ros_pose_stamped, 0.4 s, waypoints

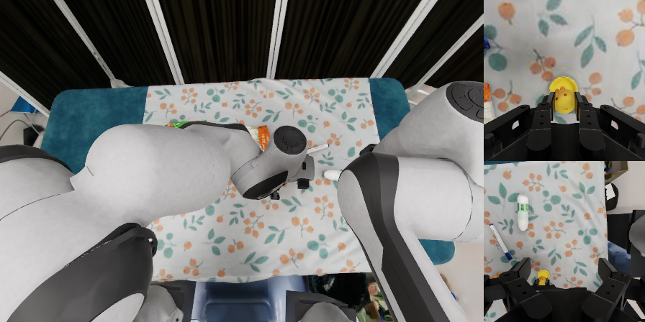R 328 -252 309, -3 -3 -100, -100 0 3, 85. L 395 -78 72, 0 0 -100, -100 -1 0, 24. Camera 156 -6 870, 36 4 -93, 9 -100 -1
right_pose: {position: {x: 0.3276, y: -0.2515, z: 0.3085}, orientation: {x: 0.707, y: -0.707, z: -0.002, w: 0.019}}
right_gripper: {position: 0.0849}
left_pose: {position: {x: 0.3954, y: -0.0785, z: 0.0722}, orientation: {x: -0.712, y: 0.702, z: 0.000, w: 0.002}}
left_gripper: {position: 0.0244}

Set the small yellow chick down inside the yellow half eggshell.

left_pose: {position: {x: 0.3978, y: -0.0823, z: 0.0482}, orientation: {x: -0.714, y: 0.700, z: -0.001, w: 0.001}}
left_gripper: {position: 0.0003}
